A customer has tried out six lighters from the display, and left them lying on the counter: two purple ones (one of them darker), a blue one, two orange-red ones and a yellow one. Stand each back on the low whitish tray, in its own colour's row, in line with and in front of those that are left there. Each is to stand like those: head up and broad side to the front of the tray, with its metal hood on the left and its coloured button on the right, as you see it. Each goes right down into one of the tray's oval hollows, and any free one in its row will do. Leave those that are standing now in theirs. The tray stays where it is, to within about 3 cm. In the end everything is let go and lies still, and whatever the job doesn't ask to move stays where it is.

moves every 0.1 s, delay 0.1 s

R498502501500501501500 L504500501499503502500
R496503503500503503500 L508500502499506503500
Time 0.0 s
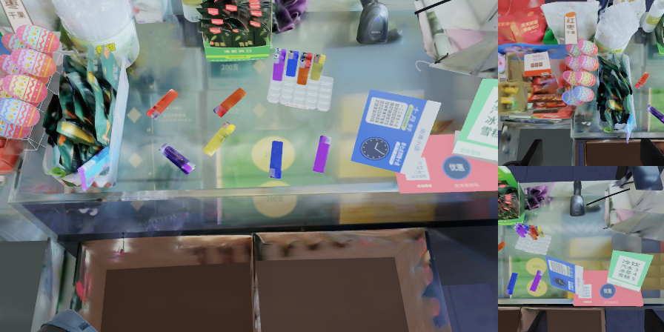C562 R588582331497588548600501506088 L406583324497587549600500505088

R491508506499507507500 L519500505497514507460
R487512510499510510500 L528500508496521511460
R481518515498515515500 L542499512494532516460
R476522518497519518500 L553499515493540520490
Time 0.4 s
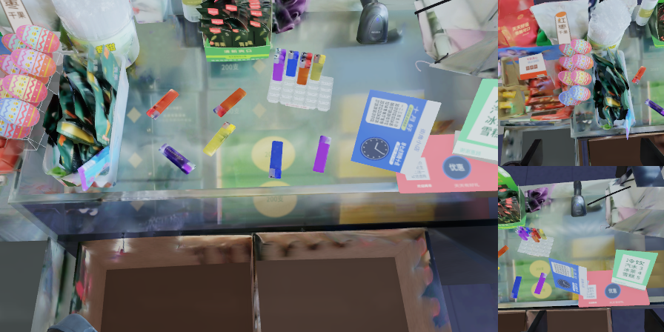C562 R586584332494588548600507500088 L410583326498589546600506492075

R471527522495524523500 L566500519491550524465
R467531525494527526500 L575500521490558526481
R463535528493531529500 L585509524489566528493
R460538530491533531500 L592517525488572529492
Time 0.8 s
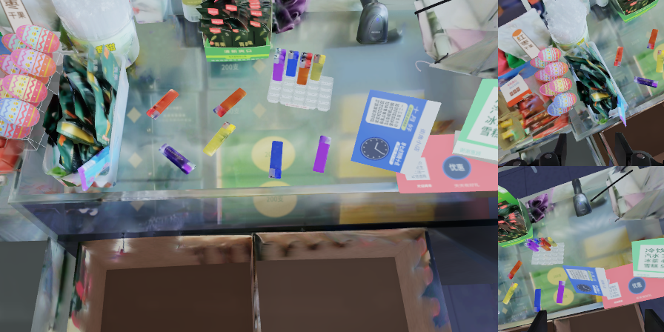C562 R579590338487588546595525479088 L426584331498592540584523451042

R457540532490535532500 L599534527488578529500
R455542534488536534500 L604548528487582528500
R454543535486537534500 L608566528487585526500
R453544535485538535500 L610579529486588525500
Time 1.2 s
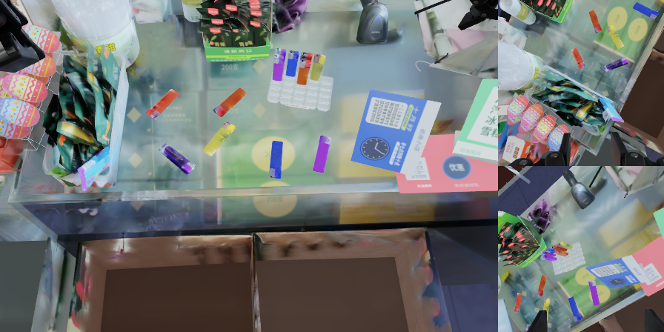C562 R569598344477587544578543455088 L446591337499595531539529413040

R453544535483538535500 L611593528487589522500
R453543534482537534500 L610602528487589520500
R455542533481536533500 L607610527487587516500
R456540532481534532500 L604616525487585514500
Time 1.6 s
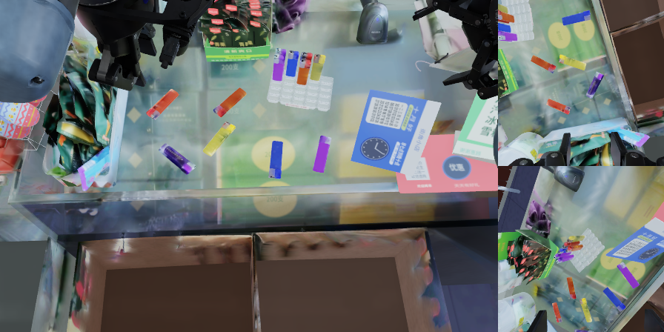C562 R558609353466585541545553428088 L472611345499598520465518408040

R459538530481531529500 L598618524488581510500
R462536528482529527500 L593618522488577508500
R467532525483525524500 L584614520490569505500
R470529522484522521500 L576610518491563504500
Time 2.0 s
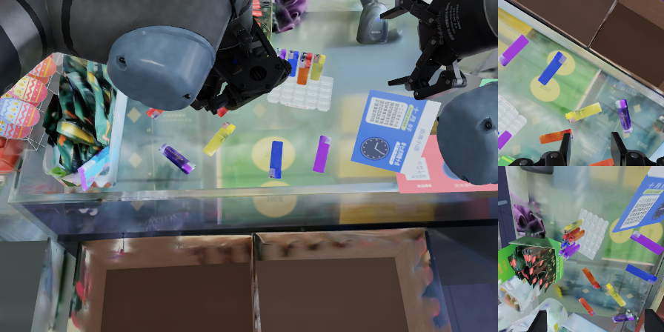C562 R547619361455580538507546411088 L499642352500600508410503457040

R475523518487518517500 L563600515492552502500
R480519515489515514500 L553591512493544501500
R487513510492510509500 L538575509495531501500
R491509506495506506500 L526561506497521500500
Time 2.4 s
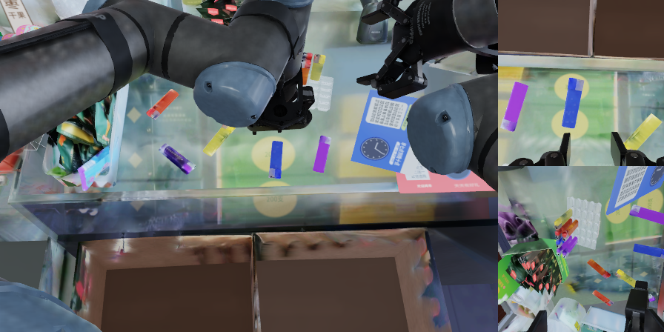C562 R541624365450578537490537408088 L512663355500600502400500494040

R495505503497503503500 L516542504498512500500
R497502502 L509527502499507500500
R498501501 L505515501500503500500
L503508501
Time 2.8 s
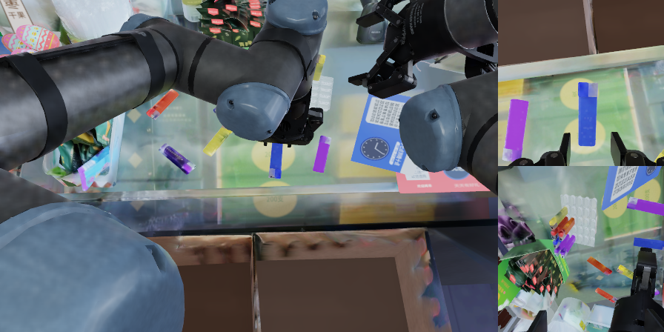C562 R540625366448578536485533407088 L517676356500600500400500508040

L502504500
L501502500
hold
hold
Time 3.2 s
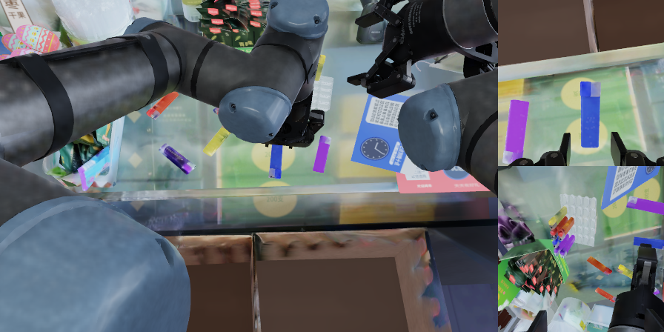C562 R540625366448578536484533407088 L517676357500600500400500508040

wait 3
R500502502499502502500 L500504501
R500504504497504504500 L499508502
R499507510493509508500 L499515504
R500511514490512512500 L499521505
R499514519486516515500 L499525505
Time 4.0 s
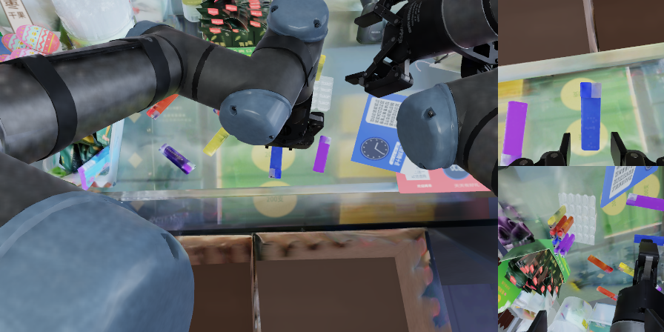C562 R539626367446577536479529407088 L517679357500600500400500509040

R499516522484518518500 L499527504
R499516523483518518500 L499522503
R499516523483518518500 L499518502
R499513518486514514500 L499512501
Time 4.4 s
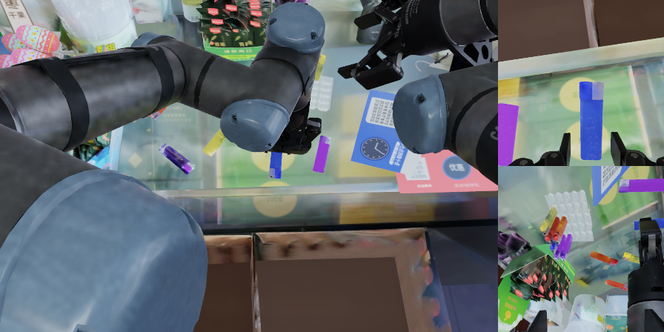C562 R539630372441574534465515408088 L517684358500600500400500509040

R500510514489511511500 L499508501
R500507509493507507500 L499504501
R501504505496505504500 L499502501
R501502503498503502500
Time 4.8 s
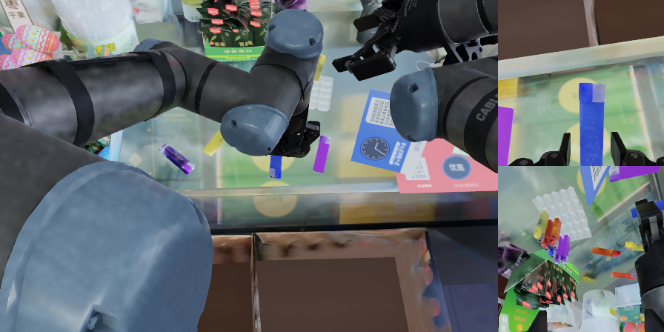C562 R538632375437571533455501411088 L517687358500600500400500509040

R501501502
hold
hold
hold
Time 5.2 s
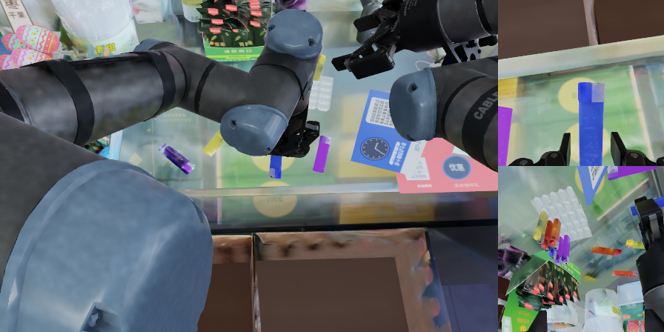C562 R538632376437571533453500412088 L517687358500600500400500509040

hold
hold
hold
L501500500500501500460
L501500500500501500460
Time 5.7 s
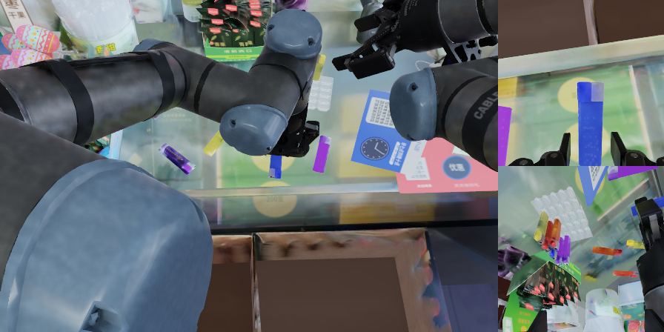C562 R538633376437571533453500412088 L517687358500600500400500509040

L501500500500501500460
hold
L501500500500500500472
L501500500500500500479
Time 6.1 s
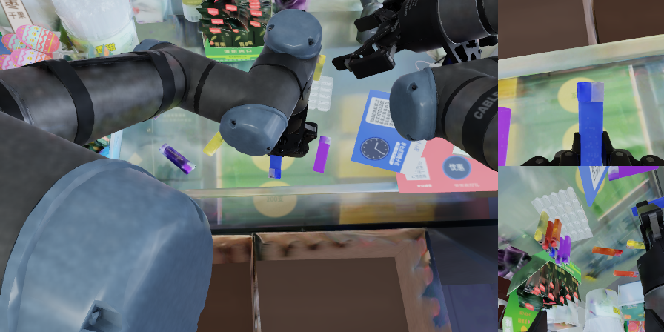C562 R538633376437571533453500412088 L517687358500600500400500509021

R500500499500500500460 L500491500500500500479
R500500499500500500460 L500483500499499499479
R499500499500500500460 L497463505497492495490
L494445510495485491490
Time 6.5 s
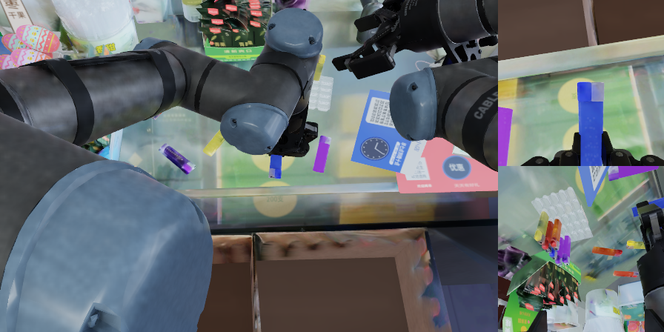C562 R538632376437571533453500412076 L517685358500600499400500509021

R492503499500500500465 L488430519489471485490
R484506498500500500479 L484420526483460480490
R472510497500500500493 L479420533475449476490
R462514496500500500493 L476423538468442474490
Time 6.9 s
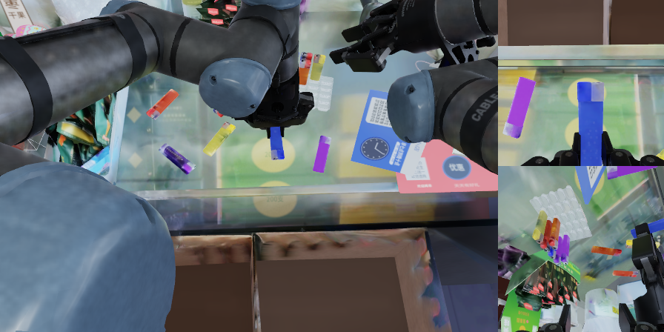C562 R536633376437571533453500412043 L514669362514599491402513484021

R454517496 L474440541462440475490
R449518495 L473455542457440476490
R449518495 L474472540456446479490
R451518495 L476483537456452482490
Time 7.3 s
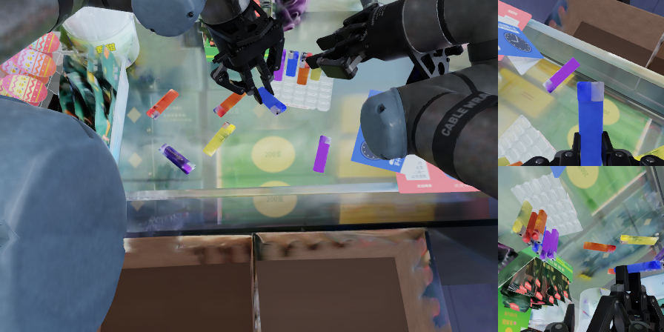C562 R525637374438571533453500412041 L508656372543587476426518435021

R461514496 L481490529465464487490
R471511497 L486494522473474491490
R482508498 L491497514483484495490
R490505499 L494498509490491497490
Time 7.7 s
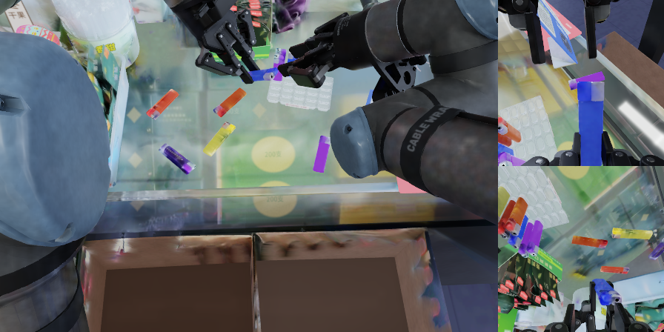C562 R516640373437571533453500412041 L504653378560573468450503414021

R495504500 L496499505495495498490
R497502500 L498499503497498499490
R499502500 L498500502
L499500501
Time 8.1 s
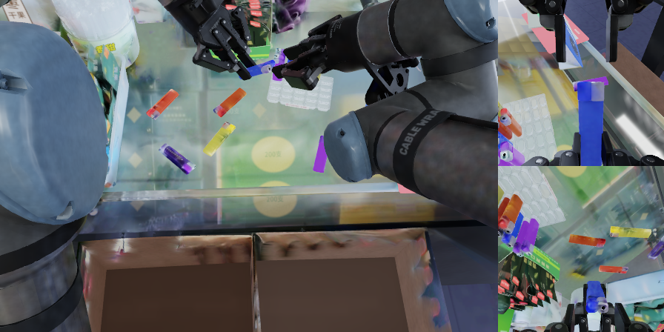C562 R515640373437571533453500412041 L503653379562571467453500412021

hold
hold
hold
hold
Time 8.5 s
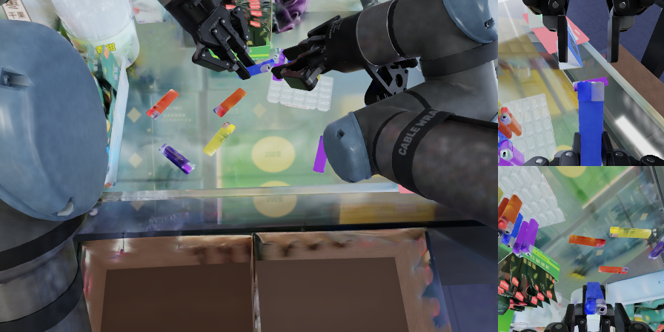C562 R515641373438571533453500412041 L503653379563570467453500412021

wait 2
R496502501
R492504503
R486509505
R481513508
R481514509
R482514509
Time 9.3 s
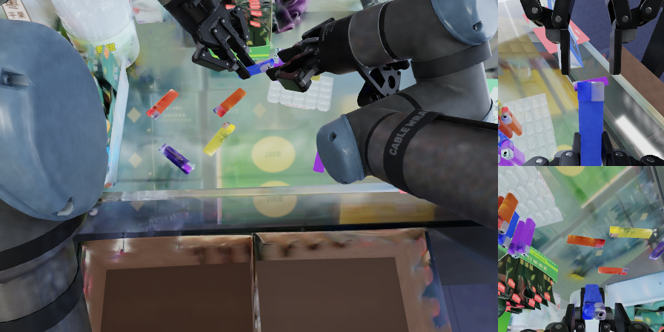C562 R512643374438571533453500412041 L503653379563570467453500412021

R487510507
R492506504 L500499499
R495503503499500500460
R497501502499500500460
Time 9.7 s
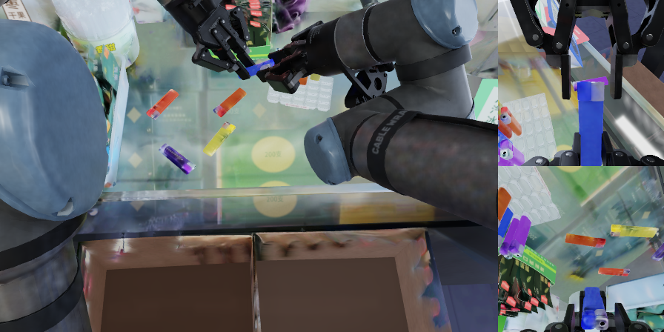C562 R509646375438571533453500412041 L503653379563571467453500412021

R498500501500500500460
hold
R499499500500500500472 L500500500500500500520
R500499500500500500478 L500500500500499500519
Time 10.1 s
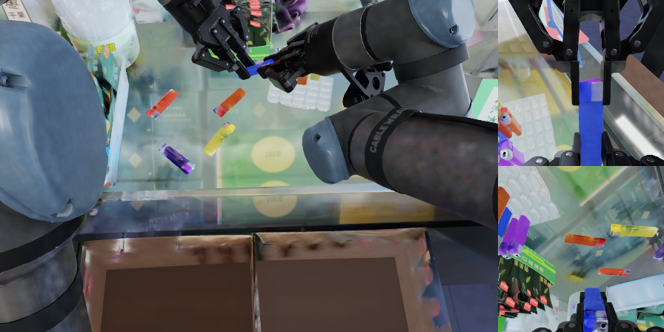C562 R509646376438571533453500412023 L503653379562571467453500412021

R501499502497502499478 L496496502500500500519
R502500503495504499478 L493491504501500500519
R507500508485513496490 L485485504508505500516
R511500513477521494490 L478480505516510500500
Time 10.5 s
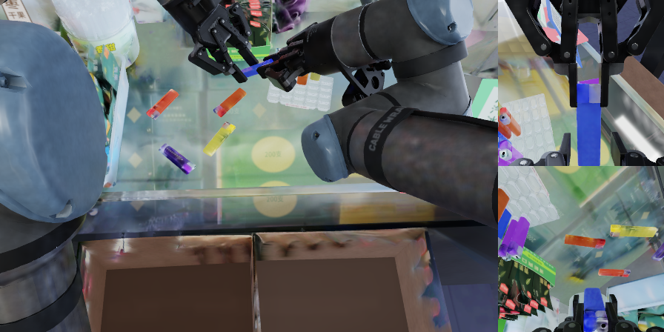C562 R509646376439573532451497413023 L502652379562571467453500412040

R517500519467534490490 L475482498530521501500
R521500523460543486490 L475486490541530501500
R525507527457553482490 L476492481553541504500
R527514528456560478490 L478496475560550507500
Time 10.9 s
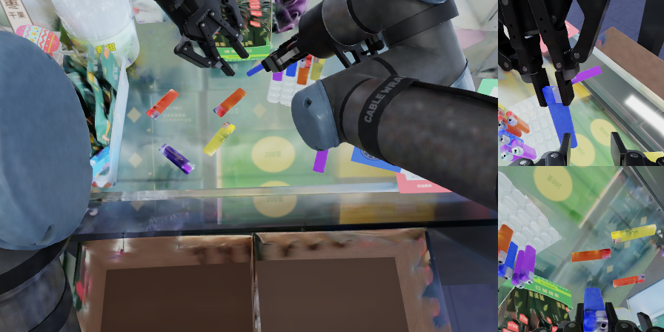C562 R512647381454586524428480434023 L497648378556579475438521425040

R528528529460563476490 L479506470564559512500
R528538529464563474490 L479515467565564516500
R525544527472556475490 L480531467562567521500
R523548526479549477490 L480544467558567525500
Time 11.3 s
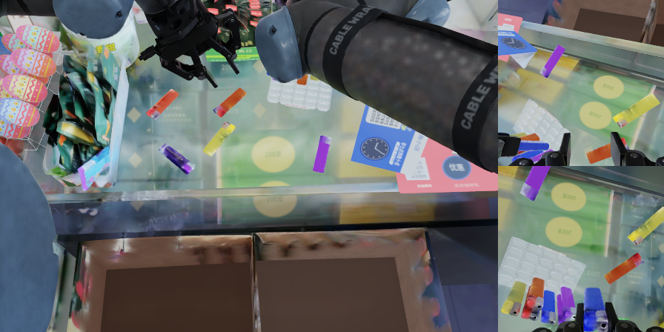C562 R519654389483598509402484485023 L492650371540591498410539481040

R517544519486535482490 L482555470550561526500
R512538514492523488490 L484563473543554527500
R507527509496513493490 L487561479532541522500
R504517505498507496490 L491558485523530517500
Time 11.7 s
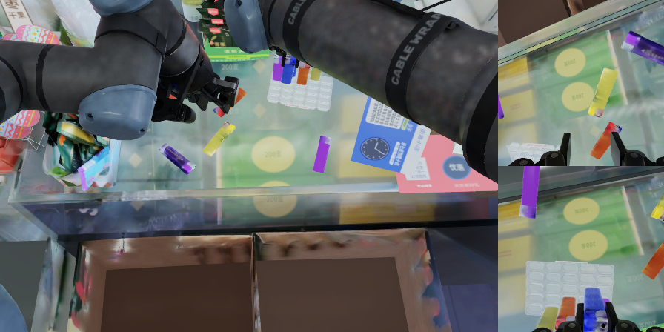C562 R522663393498600501401497513023 L488662364526595519408518535040

R502509503499503498490 L494545490514518511500
R501504501 L496532494507511507500
R501502500 L498520497504505504500
L499512498501503502500
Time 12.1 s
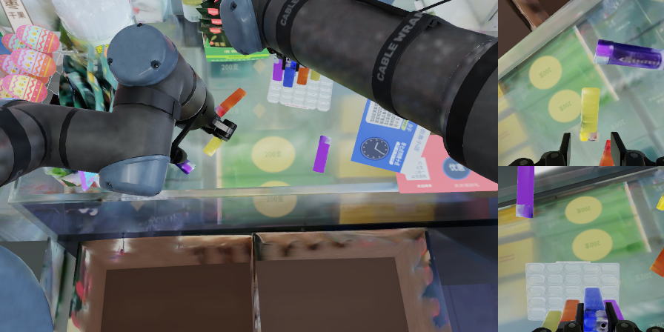C562 R523666394500600500401500517023 L486673361519594528416501554040

L500507499
L500504500
L500502500
hold
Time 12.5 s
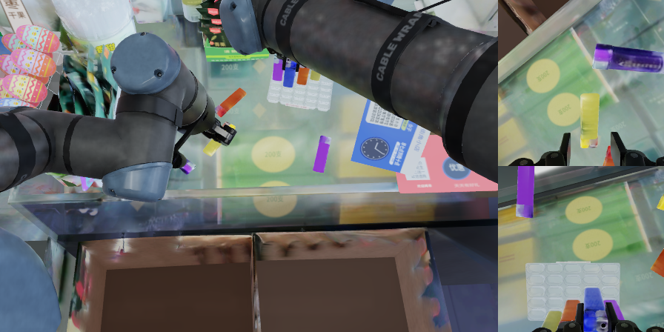C562 R523667394500600500401500517023 L486675361519594528416500555040

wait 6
R500499501 L500504501
L500508502
R501500503 L501516503
R501501503 L501523503
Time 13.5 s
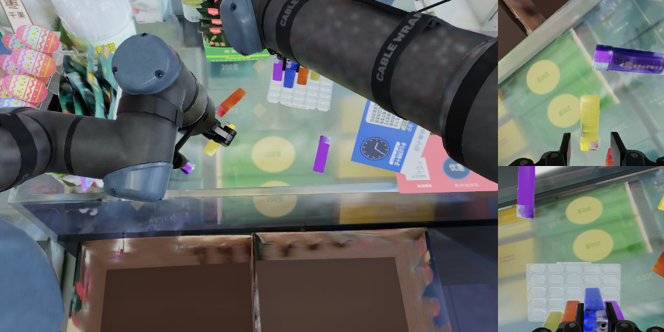C562 R523667394500600500401500517023 L486676361519594528417500555040

R501502504 L501527502
R501504504 L501529501
R501506504 L501525500
R500507504 L501520499
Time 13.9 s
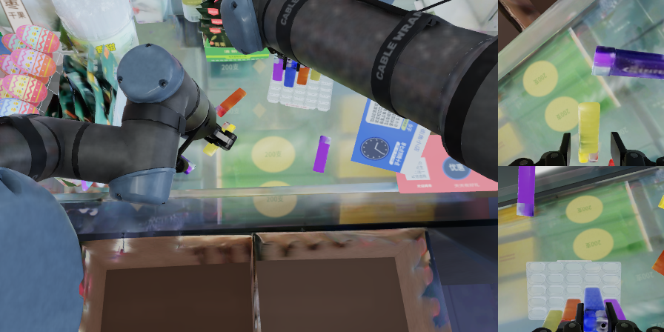C562 R523667394500600500401500517023 L487682362519594528417500555040

R500507504 L500513499
R500507503 L500509499
R500506502 L500505499
R500506501 L500503499
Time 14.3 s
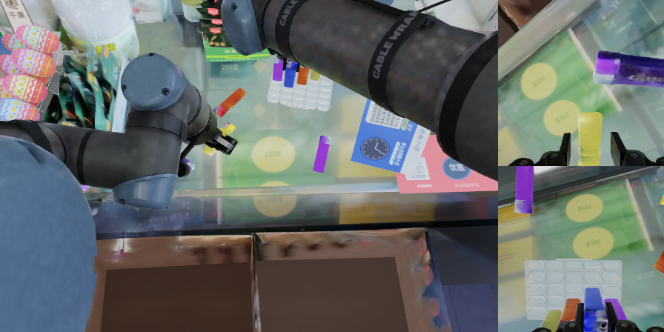C562 R523668395500600500401500517023 L487685362519594528417500555040

R500505501 L500502498
R500504501 L500502498
R500503500
R500503500
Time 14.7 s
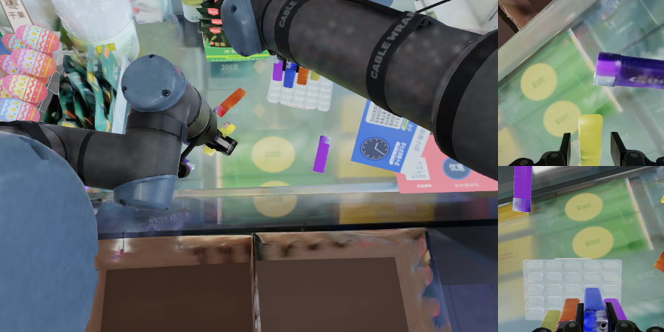C562 R523669395500600500401500517023 L487686362519594528417500555040

R500502500
hold
hold
hold
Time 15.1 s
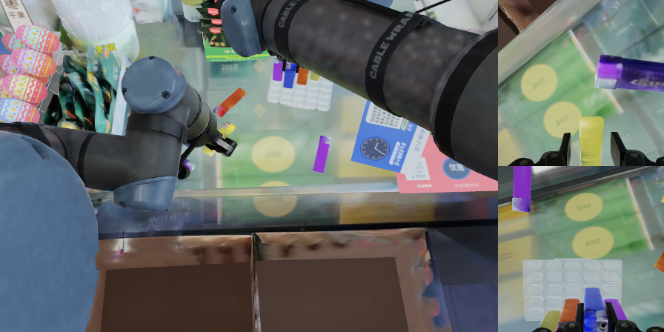C562 R523670395500600500401500517023 L487686362519594528416500555040

hold
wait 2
R500501500 L500499501500500500460
R500502500 L500499501500500500460
R500503500 L500499501500500500460
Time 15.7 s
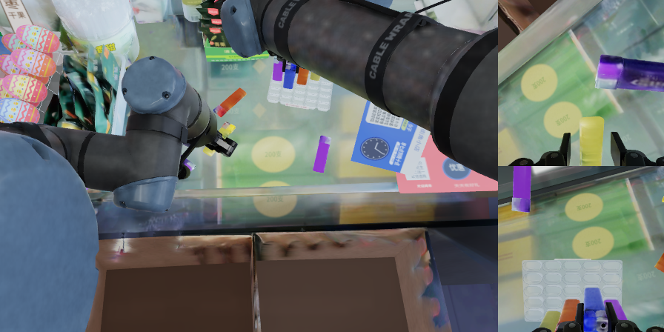C562 R523670395500600500401500517023 L487686362519594528416500555040

R500504500
R500504500500501500514 L500499501501500500473
R500503500500501500511 L500499501501500500480
R500497500500501500511 L500491501501501500480
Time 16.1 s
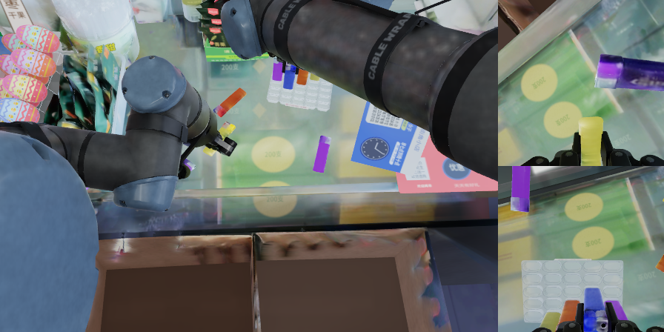C562 R523671395500600500401500517023 L487686362519594528416500555021

R500491500500500500511 L500483500500501499480
R499474498499505504508 L504464504500508496490
R498456496499510507500 L509447507500515492490
R495437491497522516500 L516431515503526485490
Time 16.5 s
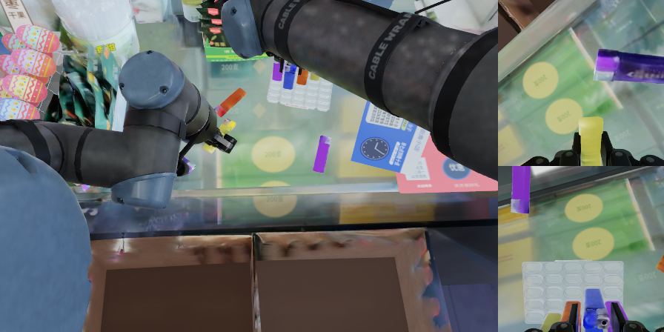C562 R523668395499600499402499519034 L487681362521594528418501558021

R493425486494532524500 L522421521505536479490
R490423481488544533500 L528420526510544473490
R489424477483553539500 L532423530514549468490
R488440473474558543507 L532439531519548466490
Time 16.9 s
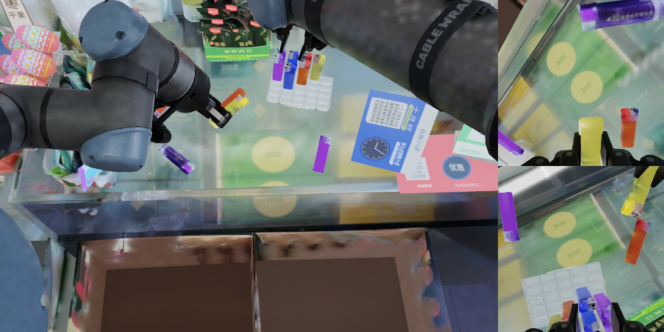C562 R521652391477597496414482547034 L493663368545587521441511580021

R487454471468560545507 L532454532522546465490
R487469471462557544507 L527471528521538468490
R488479472458552542507 L522483525520530472490
R490485476460542537500 L514491517515520480490
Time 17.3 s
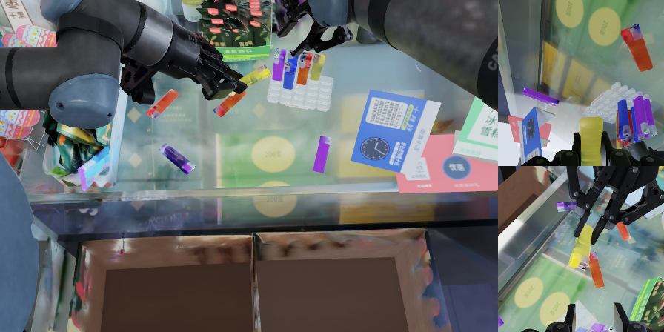C562 R518642384441580492456476587041 L501652375573567512478507597021

R492489480464534532500 L508496511510512487490
R495494485473523522500 L504498506505506493490
R497496490482514515500 L502500503502503496490
R499498494490508508500
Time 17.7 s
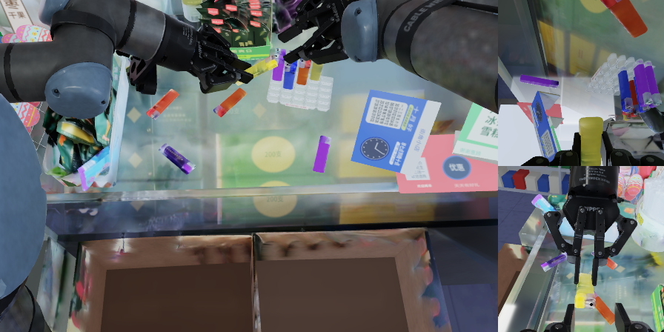C562 R516640380421561491485496599041 L503651377581558510488500599021

R500499497495504504500
R500500499497502502500
hold
hold
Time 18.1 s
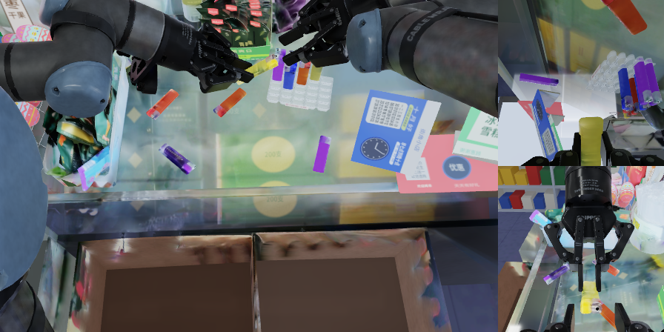C562 R516640379419558491489500599041 L503651377582557509489500599021

hold
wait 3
R497503499
R494506499
R488511498
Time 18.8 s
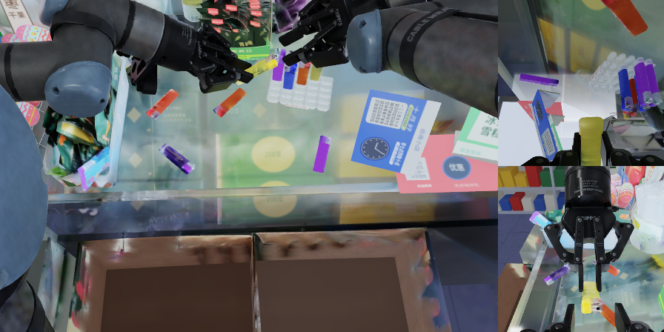C562 R516640379419557491489500599041 L503652377582557509488501599021

R482515496
R480516496
R480515496
R485511497
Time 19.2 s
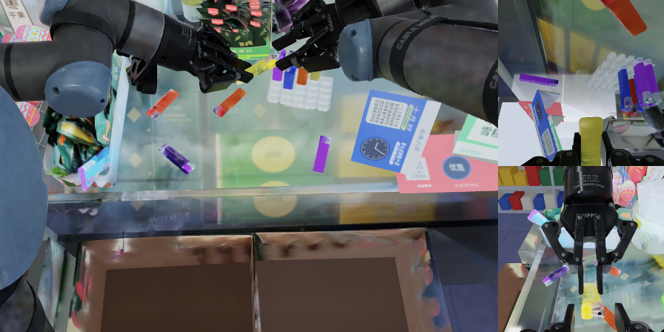C562 R512643379419557491489500599041 L503651378581557509488500599021

R490507498
R494504499500500499460
R497502499500500499460
R498501499500500499460
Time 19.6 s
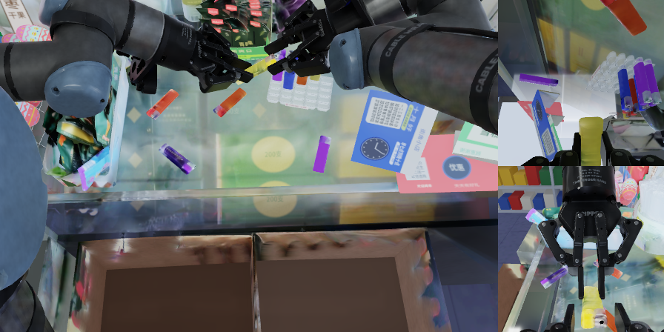C562 R510645378419558491489500599041 L503651377581557509488500599021

hold
R499500499500500500472 L500500500500500500520
R499500499500500500478 L500500500500500500520
R501500500503498498478 L496496500500500500520
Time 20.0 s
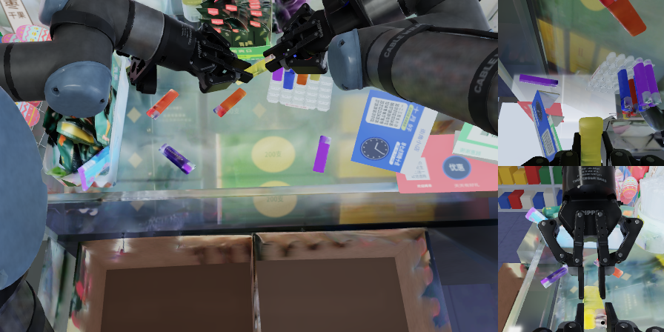C562 R510645378419558491489501599023 L503652378581557509488500599021

R503500502505496496478 L491492499500500501520
R511500505514489489490 L483488502495496507516
R518499509522482483490 L476484506491492513500
R528499513531471474490 L478490513485483523500
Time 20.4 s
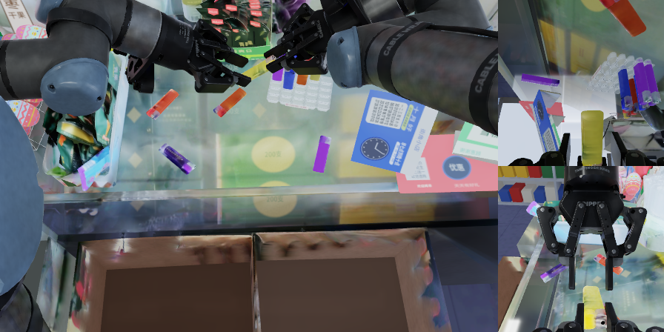C562 R511646379423563491484495599023 L500650377580560509487502599041

R535499516538462468490 L482497518480476531500
R542505519540452462490 L489515523478468539500
R547510521540444457490 L494531527477462544500
R548521522535440456490 L497547529481459545500
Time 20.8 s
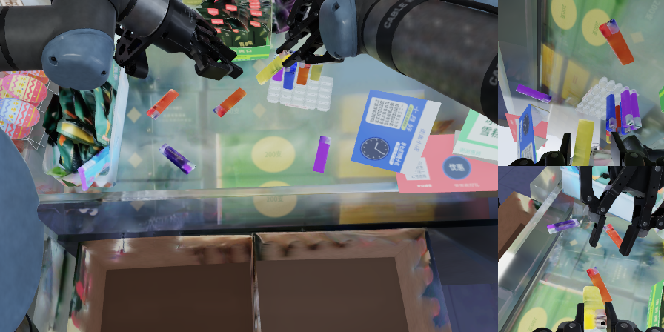C562 R519648383446584493450475583023 L497651381559580510466513593040

R549531523529438455490 L498559530485457544500
R544539522521442459490 L499562526490463537500
R540545522515447463490 L499563521494469530500
R530544518509460472490 L500551515497479520500
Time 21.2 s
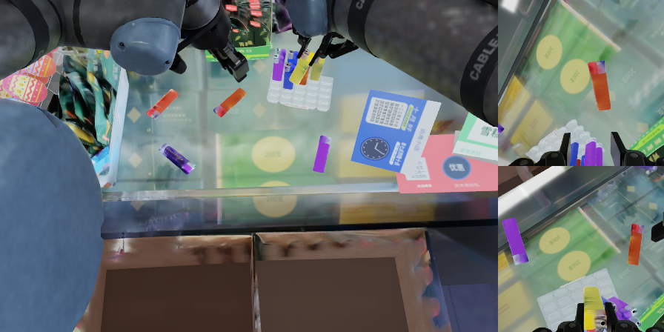C562 R530656388482598497410485541023 L496665387524596512434507575040

R521541515505472480490 L500540509499487513500
R513531510502483488490 L500526506500493507500
R507521506501491493490 L500516503500496503500
R503512504501495497490 L500509502
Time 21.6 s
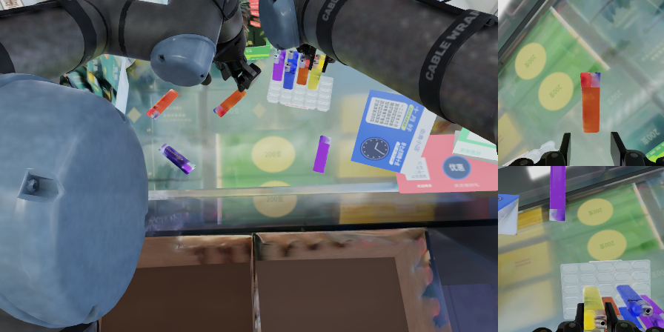C562 R535664391498600499402498521023 L496674389513598513426501568040

R501506502 L499505502
R500503501 L499503501
L499502501
hold
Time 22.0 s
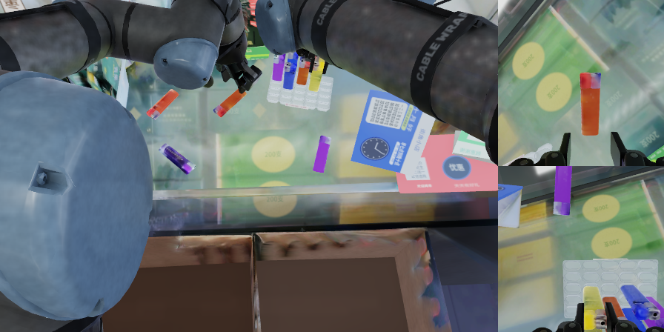C562 R536666392500600500402500518023 L496675390512598513426500567040

hold
hold
hold
hold
